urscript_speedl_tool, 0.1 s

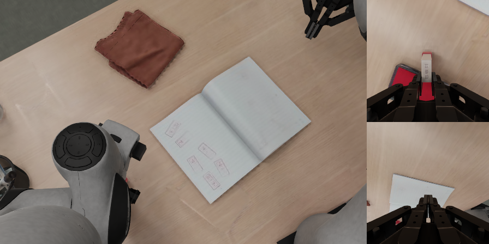R 273 794 501, -30 82 -49, 85 -1 -53, 1. L -143 867 176, -3 100 3, 89 4 -45, 14. Camera 928, 0 94 35, 100 0 0

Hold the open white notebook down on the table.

speedl(in_tool([0.000, 0.000, 0.000, 0.00, 0.00, 0.00]), a=5) # right
rq_move(255) # right
speedl(in_tool([-0.133, -0.073, -0.083, 0.00, 0.00, 0.00]), a=5) # left
rq_move(254) # left
